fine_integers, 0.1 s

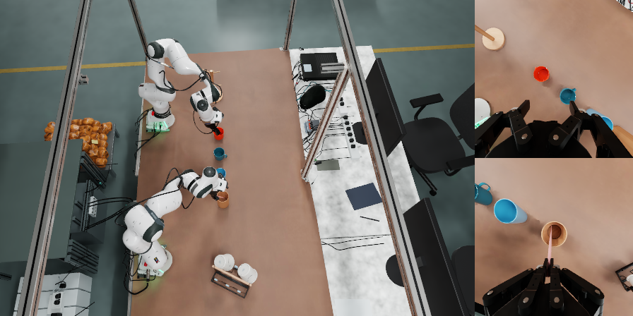R 347 -187 192, -1 1 -100, 48 -88 -1, 8. L 368 262 245, 14 11 -98, 62 -78 0, 89. Camera 449 -1000 2271, 3 46 -89, 100 -6 0
34718,-18747,19246,-30336,-7817,61,802,36777,26205,24479,-28981,-10124,-2561,8893

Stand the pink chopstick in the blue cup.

33842,-19403,25501,-30414,-7857,35,45,36779,26205,24463,-28981,-10121,-2567,8909
